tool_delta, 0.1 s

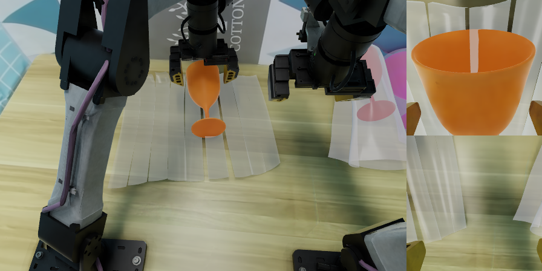R 171 379 329, 2 97 24, 100 -1 -3, 94. L -15 480 471, -2 100 -9, 100 2 7, 93. Camera 551, -3 83 55, 100 3 0

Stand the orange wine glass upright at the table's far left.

R500500500500500500501 L503501528498498500501
